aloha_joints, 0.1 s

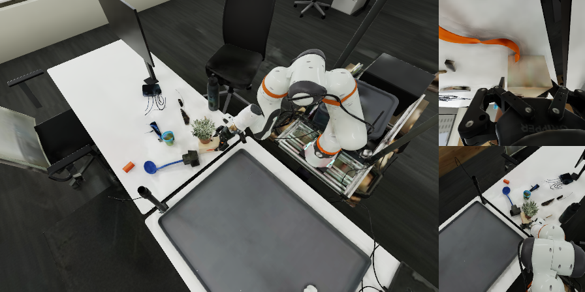R joints -51 36 -13 -132 -47 217 25, 392 -463 26, 54 -33 -77, 54 84 2, 88. Camera 771 -6 1002, -35 -38 -86, -74 67 0
[-0.892, 0.630, -0.224, -2.311, -0.819, 3.787, 0.430, 1.00]

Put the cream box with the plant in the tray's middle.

[-0.873, 0.641, -0.236, -2.305, -0.790, 3.790, 0.406, 1.00]
